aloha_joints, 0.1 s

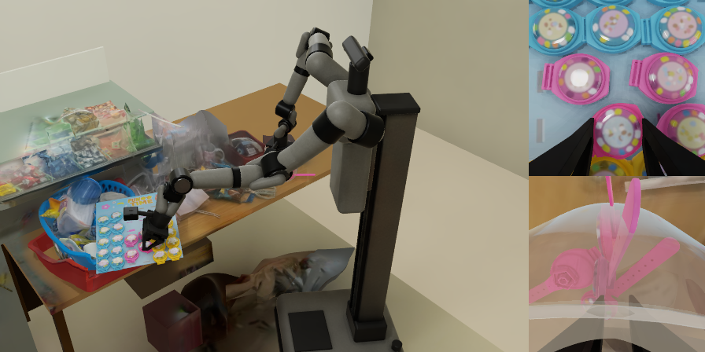R joints -40 91 -90 -109 24 24 -15, 157 -405 60, -1 0 -100, 82 -57 0, 19. L joints -29 -22 22 -66 -28 64 -8, 650 170 168, 51 5 -86, 8 -100 -1, 38. Camera 427 1519 1322, -9 -82 -56, -99 11 0
[-0.515, -0.388, 0.381, -1.152, -0.487, 1.112, -0.133, 0.42, -0.691, 1.585, -1.568, -1.899, 0.413, 0.419, -0.254, 0.21]

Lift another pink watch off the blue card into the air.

[-0.512, -0.385, 0.382, -1.146, -0.487, 1.113, -0.135, 0.30, -0.692, 1.588, -1.564, -1.903, 0.422, 0.416, -0.254, 0.22]
